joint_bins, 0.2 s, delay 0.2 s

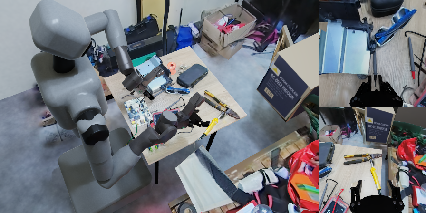R joints -7 14 2 -125 5 61 6, 475 -247 150, 82 8 -57, 12 -99 4, 70. L joints -78 18 117 -108 -139 -24 75, 361 55 18, 44 7 -90, 16 -99 0, 18. Camera -4 -684 1177, 27 48 -84, 88 -48 1

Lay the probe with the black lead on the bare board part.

128 128 128 128 128 128 128 255 128 128 128 128 128 129 128 0
